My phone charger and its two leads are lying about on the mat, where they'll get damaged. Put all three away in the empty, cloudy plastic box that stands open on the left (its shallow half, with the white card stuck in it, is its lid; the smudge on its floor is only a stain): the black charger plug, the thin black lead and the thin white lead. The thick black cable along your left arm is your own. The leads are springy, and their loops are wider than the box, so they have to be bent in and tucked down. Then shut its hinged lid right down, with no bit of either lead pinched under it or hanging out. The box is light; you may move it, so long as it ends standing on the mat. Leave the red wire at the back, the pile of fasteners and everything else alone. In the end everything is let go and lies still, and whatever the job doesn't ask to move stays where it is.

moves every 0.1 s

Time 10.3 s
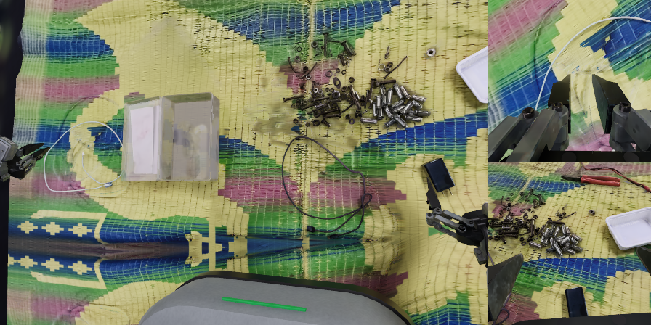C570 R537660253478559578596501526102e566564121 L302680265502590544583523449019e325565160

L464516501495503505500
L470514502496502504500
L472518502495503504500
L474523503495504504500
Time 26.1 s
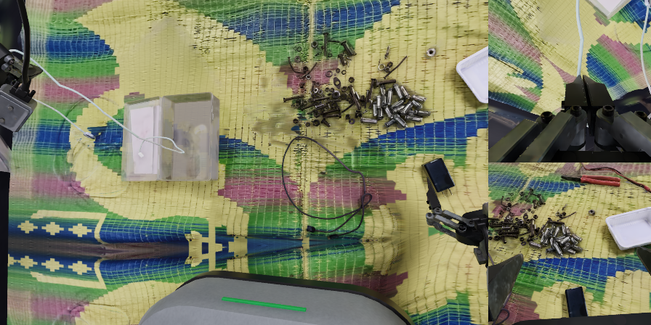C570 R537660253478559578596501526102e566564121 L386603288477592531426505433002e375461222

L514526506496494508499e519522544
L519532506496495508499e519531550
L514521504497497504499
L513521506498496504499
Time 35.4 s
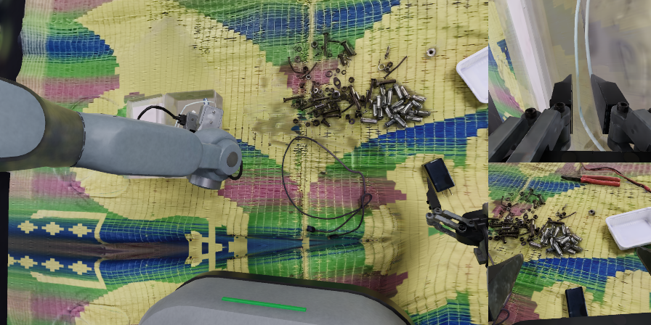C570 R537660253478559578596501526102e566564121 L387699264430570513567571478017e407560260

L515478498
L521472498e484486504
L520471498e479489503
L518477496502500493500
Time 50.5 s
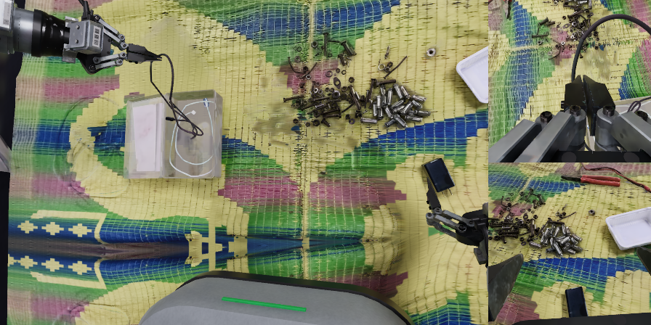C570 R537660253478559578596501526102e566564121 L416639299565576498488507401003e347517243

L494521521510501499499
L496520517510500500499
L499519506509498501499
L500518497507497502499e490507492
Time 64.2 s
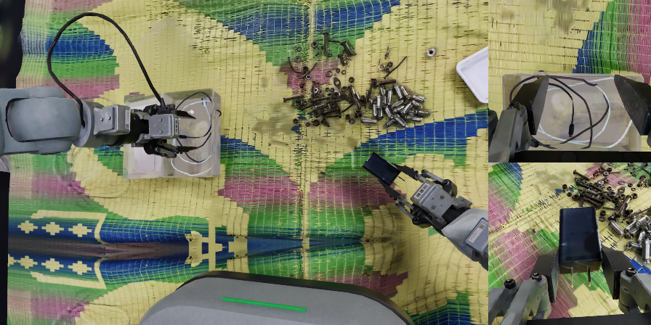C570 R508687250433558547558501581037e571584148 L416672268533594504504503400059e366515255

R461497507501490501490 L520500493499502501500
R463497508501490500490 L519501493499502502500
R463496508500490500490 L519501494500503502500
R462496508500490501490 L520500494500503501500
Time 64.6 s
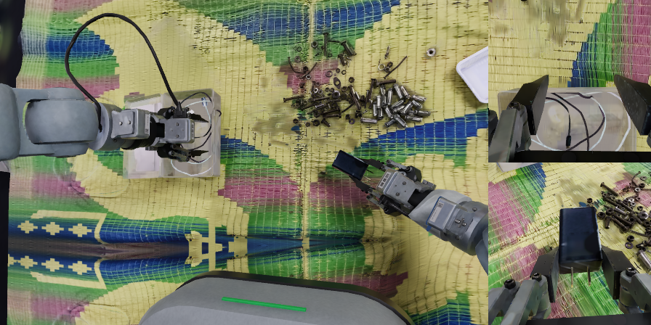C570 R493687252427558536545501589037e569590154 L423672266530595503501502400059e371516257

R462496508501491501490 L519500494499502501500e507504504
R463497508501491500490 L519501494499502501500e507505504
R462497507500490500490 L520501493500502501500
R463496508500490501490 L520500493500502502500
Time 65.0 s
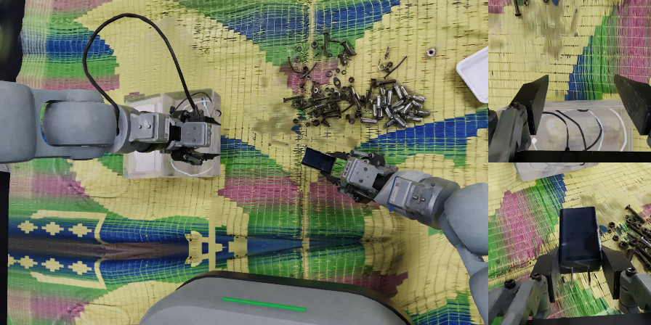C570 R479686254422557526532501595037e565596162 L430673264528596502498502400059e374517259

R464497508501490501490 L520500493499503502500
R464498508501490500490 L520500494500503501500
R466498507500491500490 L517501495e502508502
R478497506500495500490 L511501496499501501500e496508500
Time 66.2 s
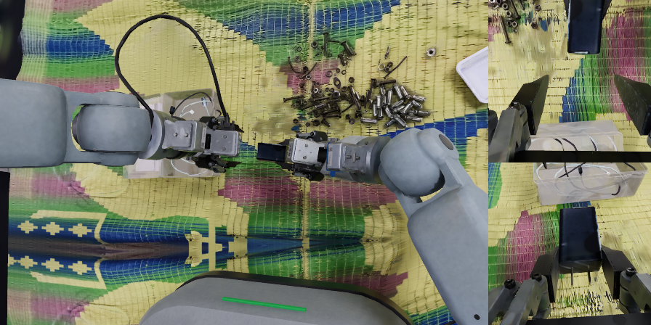C570 R456685259418557508511501599037e556605179 L441673260525597499493501400059e377522261

R492499502 L504500499500501501500
R492499502501498500490 L504500499
R494500501 L504500499e494506499
R496499501 L502500500e493506498
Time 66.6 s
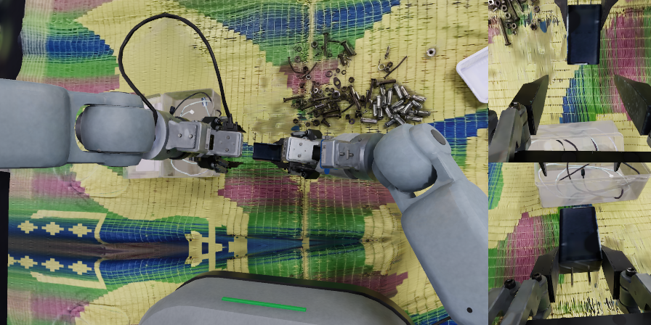C570 R454685259418557507509501600036e555606180 L442673260524597499492501400059e377523261

R498499501 L502500499
R498499500
R498499500
R498499500
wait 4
L505508499
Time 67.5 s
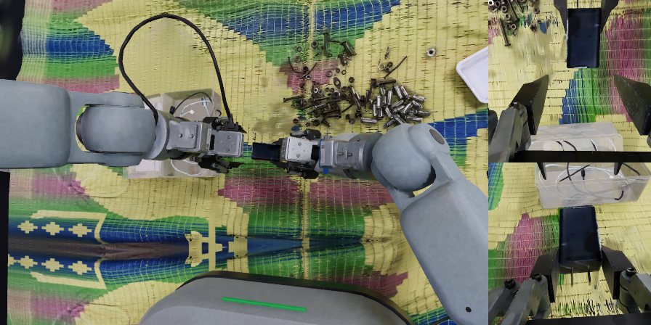C570 R454685259418557507509500600036e554606181 L443674260524597499492501400059e377524261

L509516498
L506512499
L505510500e498514500
L506511501e498516500
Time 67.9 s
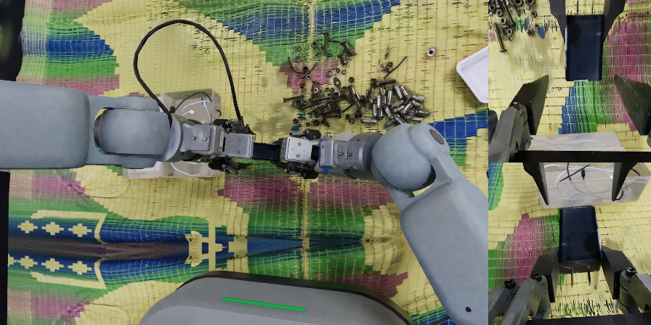C570 R454685259418557507509500600036e554606181 L446679259524597499492501400059e379530262

L507512498
L503507500
L503506501
L503506501501500499500
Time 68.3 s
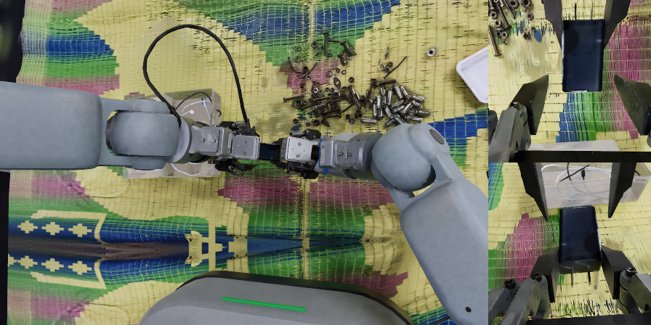C570 R454685259418557507509500600036e554606181 L447682259524597499492501400059e379533262

L504507500
L504507499
L504506500
L504506500
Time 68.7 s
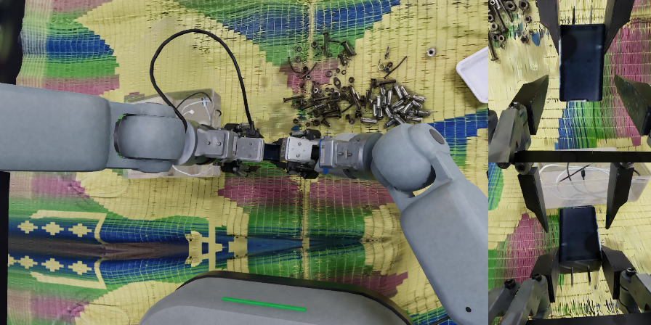C570 R454685259418557507509500600036e554606181 L448684258525597500492501400059e380536262

L502503501
L501501501
L501500502
hold
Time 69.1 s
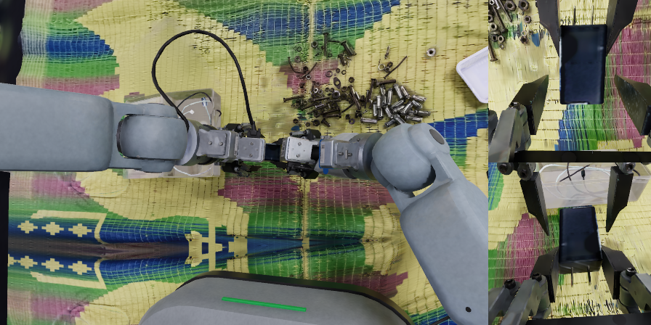C570 R454685259418557507509500600036e554606181 L449685259525597500493502400059e381537262

hold
hold
hold
L500500500500500500460
L500500500500500500460
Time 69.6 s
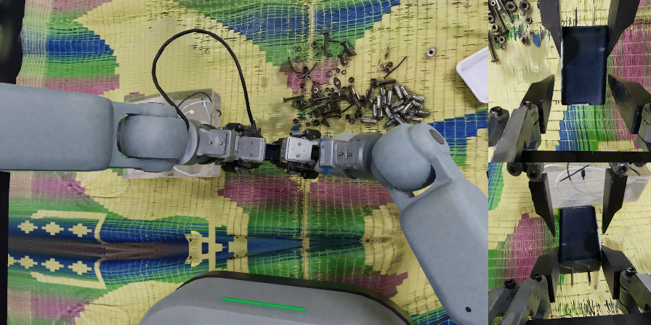C570 R454685259418557507509500600036e554606181 L449685259525597500493502400043e381537262

L500500500500500500460
L500500500500500500465
L500500500500500500465
L500500500500500500465
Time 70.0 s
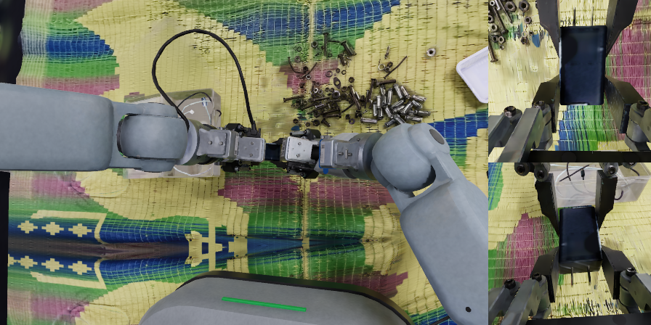C570 R454685259418557507509500600036e554606181 L449685259525597500492501400037e381537262

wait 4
R500500500499500500530
R500500500499500500530
R500500501500500500526
R501501500500500500509
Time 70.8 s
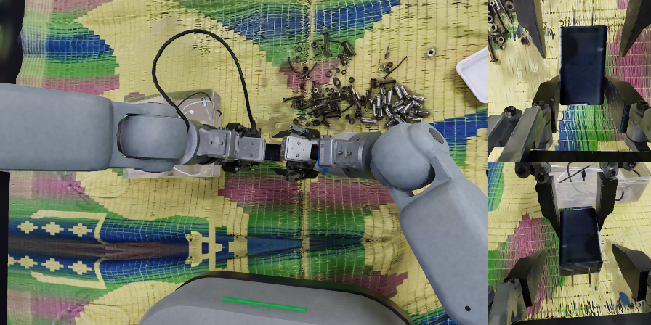C570 R454684259418557506508501600064e554606181 L449685259525597499493501400037e381537262

hold
hold
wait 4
R506497500 L486498505500499500490
R512495500 L472496509500497500490
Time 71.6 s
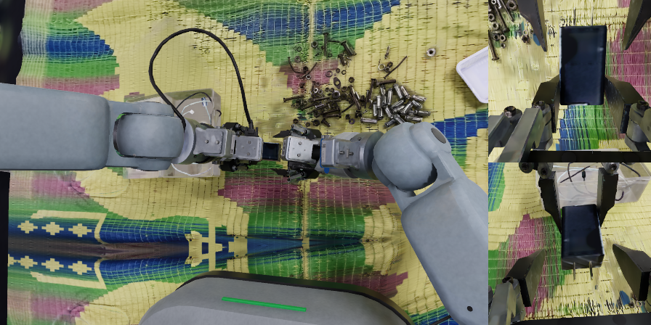C570 R455684259418557506508501600065e555606181 L446685260525597500493502400037e379536262

R516494500 L463496512500495501490
R516494498 L465495510500496501490
R515493498 L465495510500496500490
R515493498 L466495509500496500490
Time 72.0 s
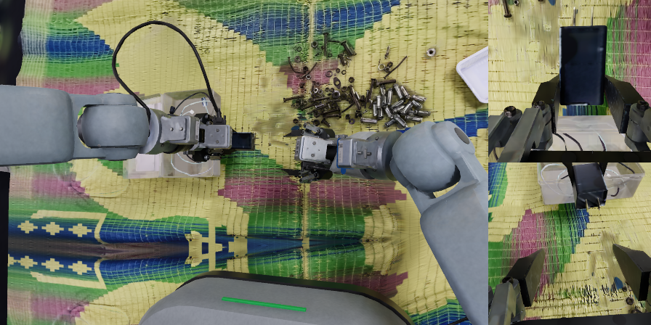C570 R461681259418557506508501600065e559603179 L432683265525597502500502400037e370531258

R515493498 L465496510500496501490
R516494498 L465495510500496500490
R515494499 L464495511500496500490
R515494499 L463496512500495501490
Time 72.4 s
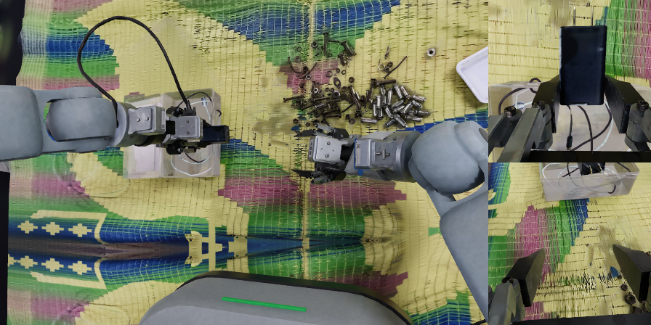C570 R467679259418557506508501600065e563600178 L418681269525597503505502400037e362528254

R515493498 L465495513500495501490
R516494498 L465495512500496500490
R517493498 L464498512501495500490
R518492498 L463501512500494501490
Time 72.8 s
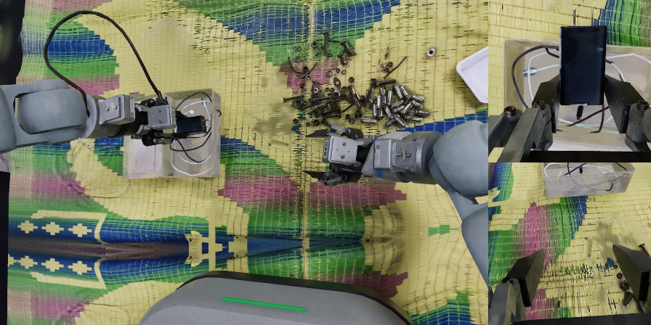C570 R473676258418557506508501600065e566598176 L405680273525597505512502401037e355526251

R514494498 L472501509500496501490
R507497499 L479508509
R502499499 L481515506500499500490
L485524502e498521499
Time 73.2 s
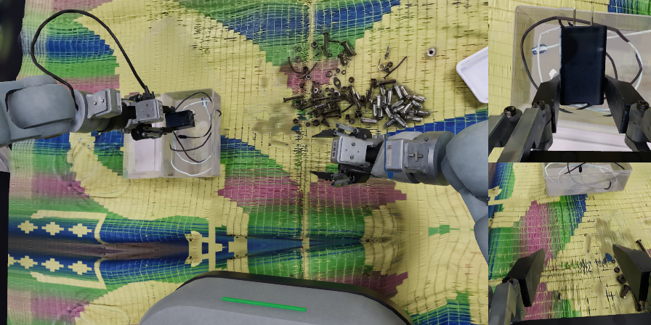C570 R476675258418557506508501600065e568596176 L397684277524597506514502401037e353528249

L491525501e501522501
L498521499
L499517500
L499514500
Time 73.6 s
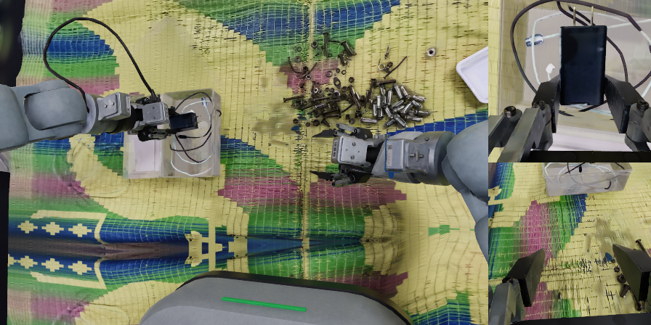C570 R476675258418557506508501600065e568596176 L395692277524597505514502401037e354535250

L500511500
L500509501
L501508501e509504506
L500507500e510503506
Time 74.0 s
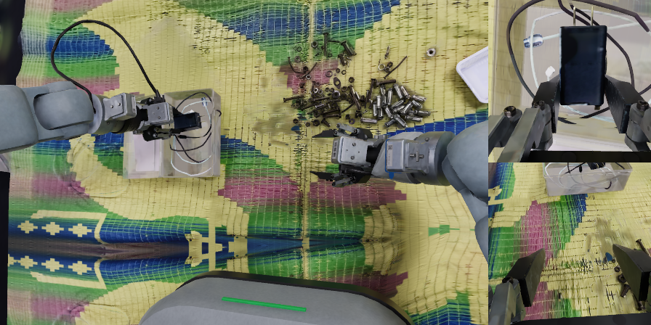C570 R476675258418557506508501600065e568596176 L396696278524597506515502401037e357538251

L498507498
L497508498
L499506499
L500503500
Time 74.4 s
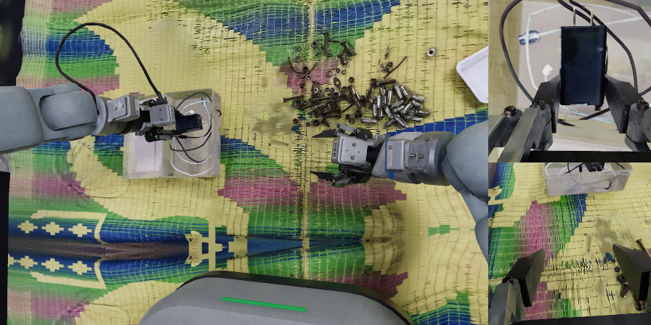C570 R476675258418557506508501600065e568596176 L395698277524597505514502401037e358540252

hold
hold
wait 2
L500503499
L500506499
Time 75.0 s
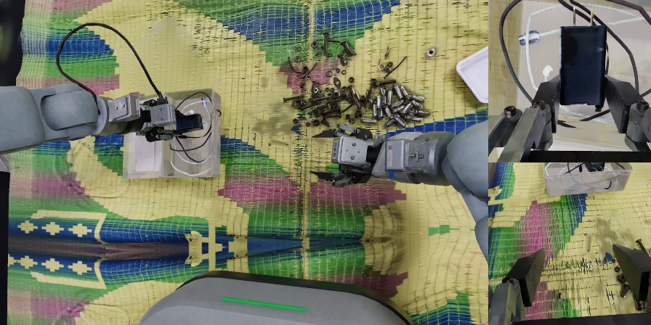C570 R476675258418557506508501600065e568596176 L395699277524597505515502401037e358540252

L500507500
L500507501
L500506501
L500507500e510503506
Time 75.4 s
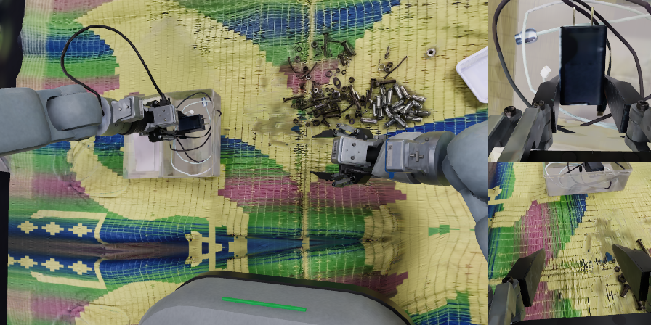C570 R476675258418557506508501600065e568596176 L396701277524597506515502401037e360543253

L500507500e512503507
L497507499
L496507498
L498507499
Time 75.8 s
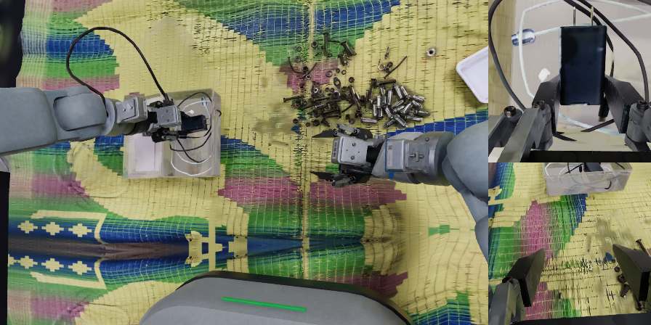C570 R476675258418557506508501600065e568596176 L396704277524597506515502401037e363544254

L499508500
L499508499e510505505
L500500500
L500500500500500500490
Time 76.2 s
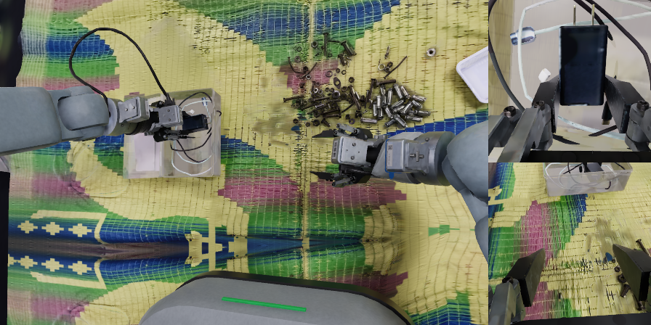C570 R476675258418557506508501600065e568596176 L396705278524597506515502401037e365545255

hold
hold
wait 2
L499500499500500500515
L499500499500500500515
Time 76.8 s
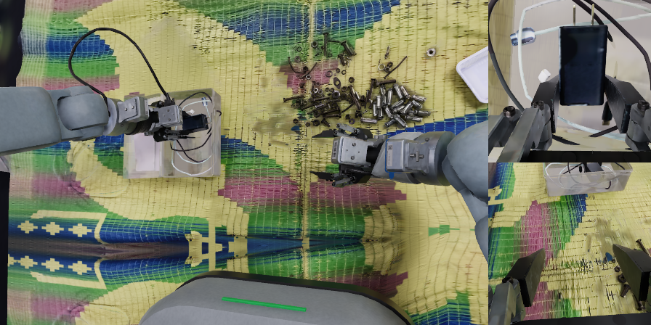C570 R476675258418557506508501600065e568596176 L396705278525597506515502401042e365545255

L499500499500500500512
hold
hold
hold
hold
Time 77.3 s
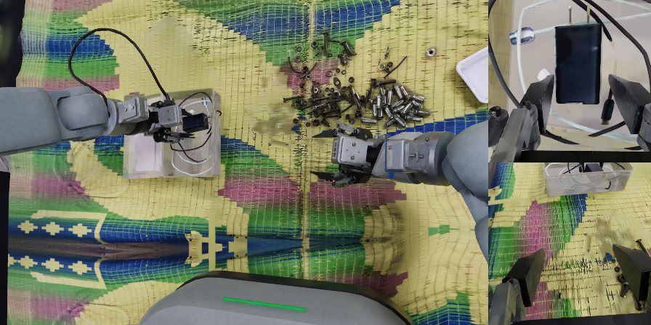C570 R476675258418557506508501600065e568596176 L396705277525597506515502401049e364544255

L499483500
L498466500
L498457503
L499456502
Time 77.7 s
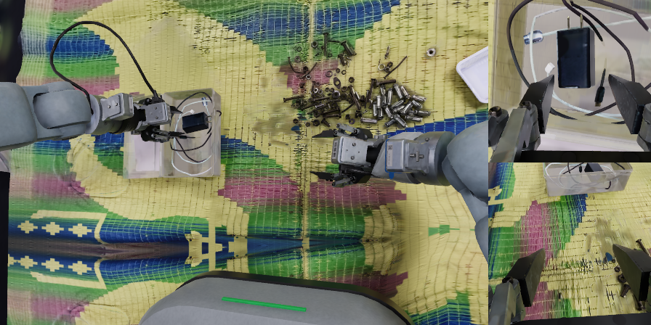C570 R476675258418557506508501600065e568596176 L395693277525597506515502401049e360534254

L494460496500497499500
L490464493501495498500
L483471486502489496500
L480474482504485494500
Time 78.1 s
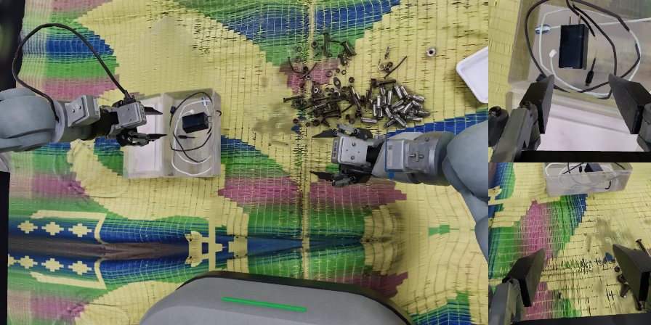C570 R476675258418557506508501600065e568596176 L389680274528595512527504404049e350522246

L476478476504483493500
L477478476503483493500
L477478477503484494500
L477478479504483494500e462491442
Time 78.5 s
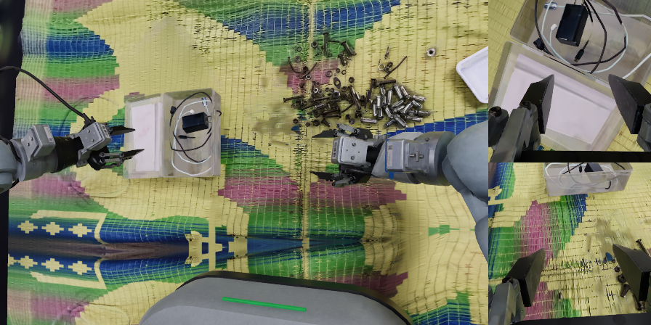C570 R476675258418557506508501600065e568596176 L379671265533591524550505413049e334516228

L477478478504483493500e464493436
L476478478504483493500
L478481480504483493500
L479484480504483493500
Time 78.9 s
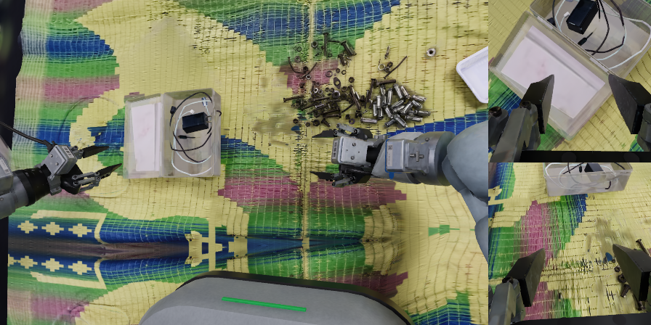C570 R476675258418557506508501600065e568596176 L369663256534586537570503428049e322514205

L482492480505483493500
L485499480505484494500
L490507479506485492500
L493511481508486491500
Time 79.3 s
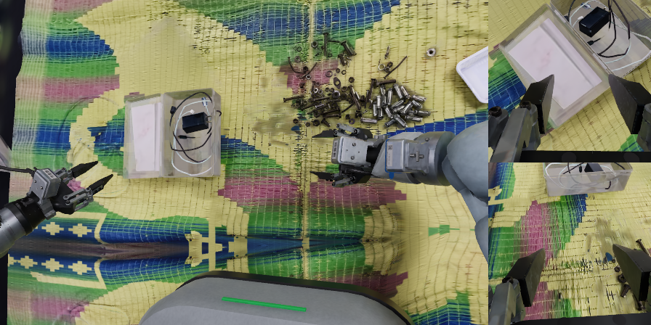C570 R476675258418557506508501600065e568596176 L365663249534578553584500446049e319518193

L494520481508486492500
L496525481508487492500
L498528482508486492500
L497529485509486492500
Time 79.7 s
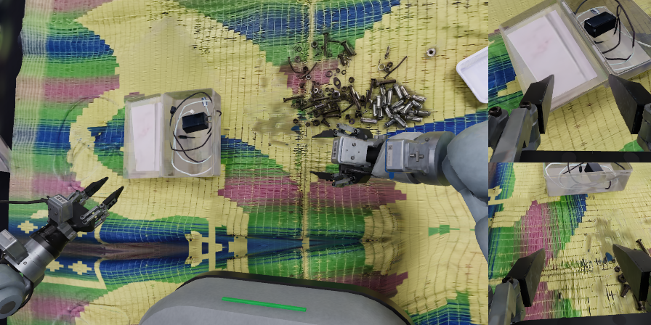C570 R476675258418557506508501600065e568596176 L365673241532566568593493463049e317538173

L498529486510486492500
L496529488509486492500
L496531490509486492500
L495532492509486493500
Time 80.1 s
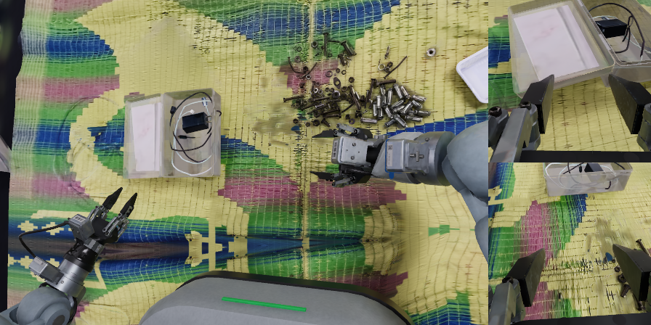C570 R476675258418557506508501600065e568596176 L366684236525551582597484480049e326560151

L495532493508487493500e545554456
L494527497507490494500e545547463
L489522500506490497500
L489512502503494499500
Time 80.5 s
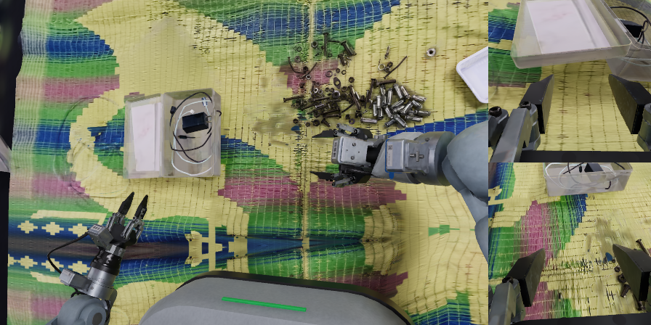C570 R476675258418557506508501600065e568596176 L366694234518542589597477492049e342578138

L495510502502496498500e524518487
L496510502503496498500e530522485
L494511499503494498500
L492509501502496499500
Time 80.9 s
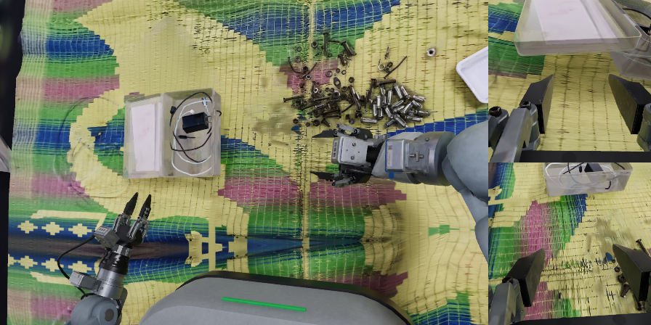C570 R476675258418557506508501600065e568596176 L366698234514538591596474496049e351585133

L495508502502497499500
L496508502502497499500e529517491
L497508501502496498500e534519489
L491506501502495498500
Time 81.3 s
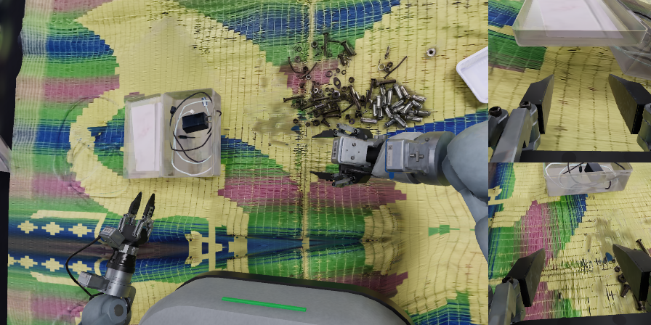C570 R476675258418557506508501600065e568596176 L366701234512535593596471499049e360591131

L492504500
L496501502e506504500
L498500502e505502499
L497500501
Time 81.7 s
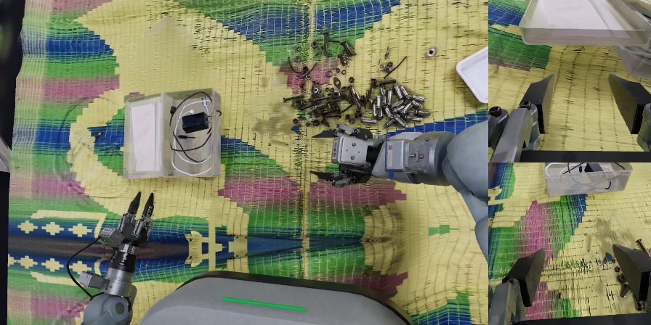C570 R476675258418557506508501600065e568596176 L365701234511534593596471500049e362592131

L497500500
L498501500
hold
hold
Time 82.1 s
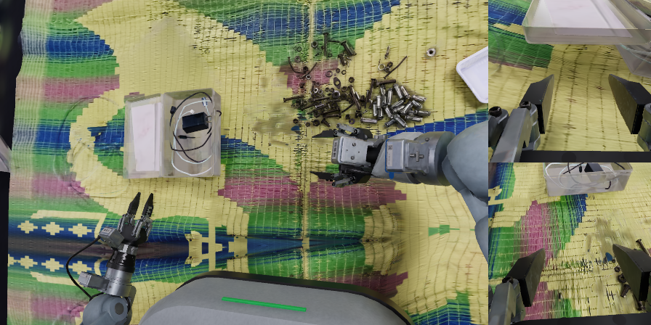C570 R476675258418557506508501600065e568596176 L365702234511535593596471500049e362592131

hold
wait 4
L502507507500500500460
L503514513501500501460
L505515518501500501462e521521513
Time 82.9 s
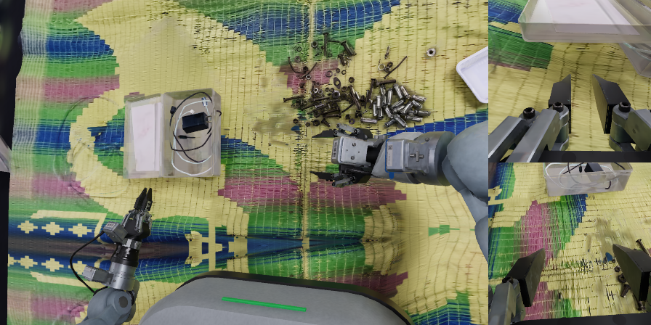C570 R476675258418557506508501600065e568596176 L366705238511534593596471499012e364596134

L504515517500500500482e523520512
L497509522500498500495
L495505526
L499501529
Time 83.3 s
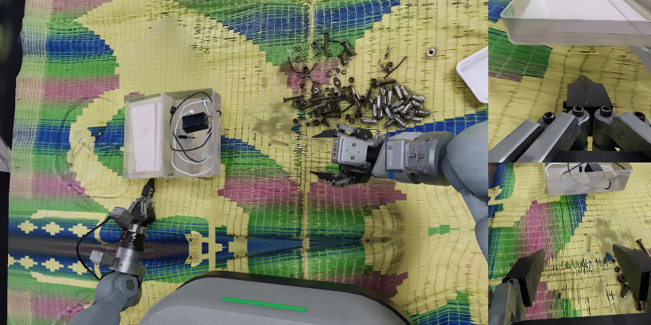C570 R476675258418557506508501600065e568596176 L366709247510534593596471501000e370602139

L500500529e510511513
L498496522502501500500e511510510
L491490516504500500500
L487488506505501500500
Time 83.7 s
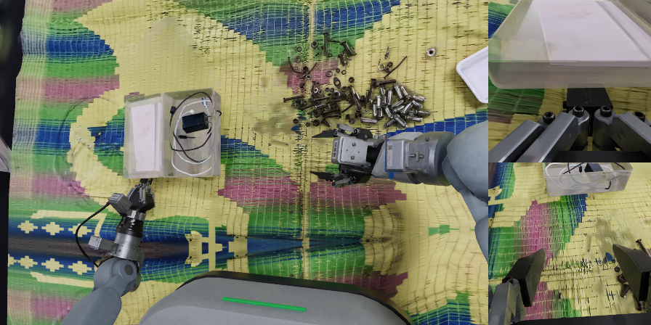C570 R476675258418557506508501600065e568596176 L366706255512531594596471498000e372605142

L488485502506502499500
L487485499506502500500e505503502
L488485500506501500500e508504502
L487482500506501500500
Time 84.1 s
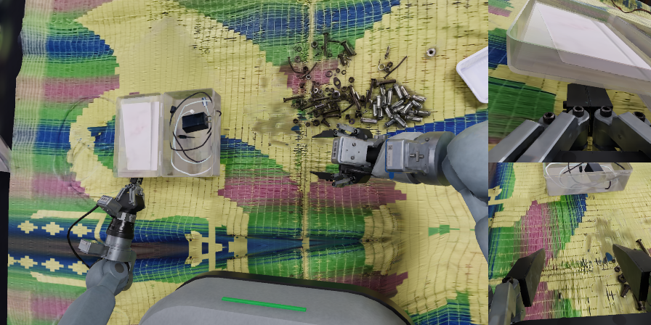C570 R476675258418557506508501600065e568596176 L362700255515523596595469492000e373605143

L488478500506502500500
L490475500504503500500
L495475499503504500500
L500470501502505500500e503492482
